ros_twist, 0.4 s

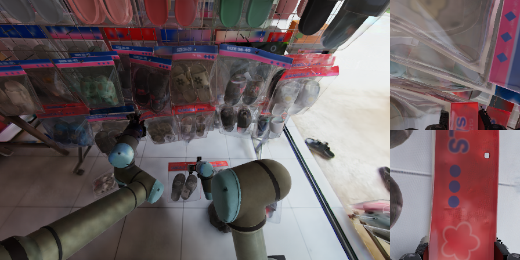R 574 -76 192, 45 8 -89, 89 0 45, 64. L 682 244 601, 94 7 -35, 30 35 89, 32. Camera 167 -13 1150, 61 -5 -79, -5 -100 2

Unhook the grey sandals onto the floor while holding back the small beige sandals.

right_twist: {linear: {x: 0.004, y: 0.029, z: -0.241}, angular: {x: -0.04, y: 0.41, z: -0.04}}
right_gripper: {position: 0.023}
left_twist: {linear: {x: 0.000, y: 0.000, z: 0.000}, angular: {x: 0.00, y: 0.00, z: 0.00}}
left_gripper: {position: 0.000}
